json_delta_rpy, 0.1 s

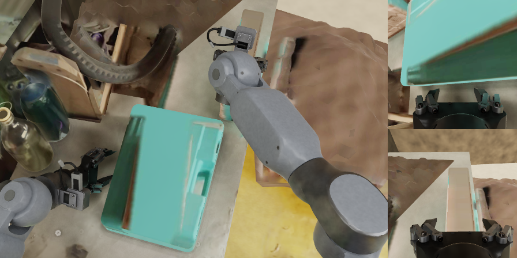R 816 -86 141, 70 -3 -71, -4 -100 1, 89. L 494 194 30, 63 -29 -72, -76 -2 -65, 68. Camera 146 -95 1024, 44 9 -89, 20 -98 0

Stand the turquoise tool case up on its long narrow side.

{"right": {"position": {"x": -1.2, "y": -1.6, "z": 0.1}, "rotation": {"roll": 0.2, "pitch": 0.0, "yaw": 0.0}, "grip": 1.00}, "left": {"grip": 0.75}}
